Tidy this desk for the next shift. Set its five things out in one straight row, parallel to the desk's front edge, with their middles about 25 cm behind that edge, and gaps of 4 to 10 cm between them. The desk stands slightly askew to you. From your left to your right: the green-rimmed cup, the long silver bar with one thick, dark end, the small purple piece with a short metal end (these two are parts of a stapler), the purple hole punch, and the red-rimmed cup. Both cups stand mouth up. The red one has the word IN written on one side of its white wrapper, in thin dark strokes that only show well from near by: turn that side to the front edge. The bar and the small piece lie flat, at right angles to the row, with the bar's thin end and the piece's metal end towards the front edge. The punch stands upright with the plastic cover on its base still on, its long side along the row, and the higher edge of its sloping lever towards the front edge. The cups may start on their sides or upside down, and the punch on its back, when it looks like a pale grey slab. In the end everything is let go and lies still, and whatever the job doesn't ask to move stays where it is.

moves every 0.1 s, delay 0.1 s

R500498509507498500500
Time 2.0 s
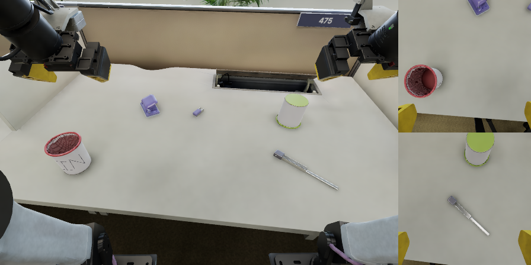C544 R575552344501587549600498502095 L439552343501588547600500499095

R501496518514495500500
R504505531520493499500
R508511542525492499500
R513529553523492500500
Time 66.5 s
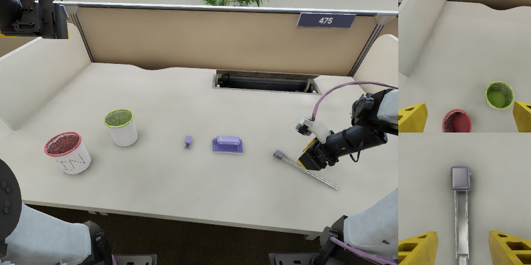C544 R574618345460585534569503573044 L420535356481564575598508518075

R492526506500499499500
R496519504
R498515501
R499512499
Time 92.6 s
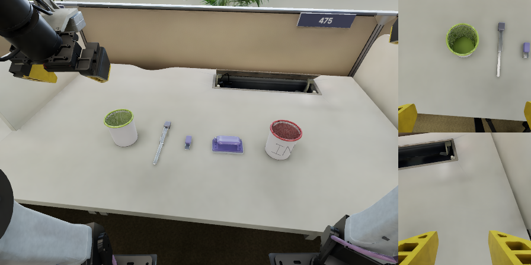C544 R614541363528573563594493467043 L439552343502588547600499499094

hold
hold
hold
hold
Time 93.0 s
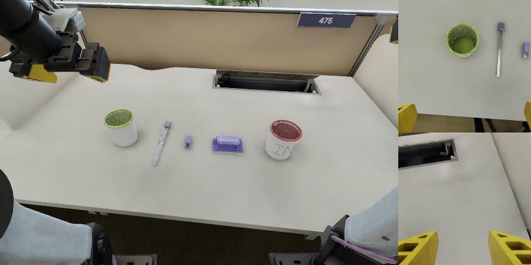C544 R614541363528573563594493467043 L439552343502588547600499499094

hold
hold
hold
hold
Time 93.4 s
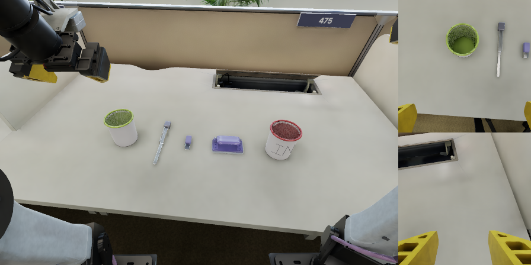C544 R614541363528573563594493467043 L439552343502588547600499499094

hold
hold
hold
hold
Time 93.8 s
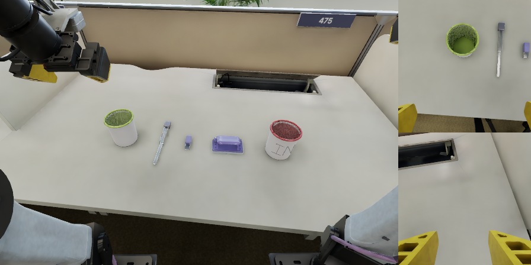C544 R614541363528573563594493467043 L439552343502588547600499499094

done
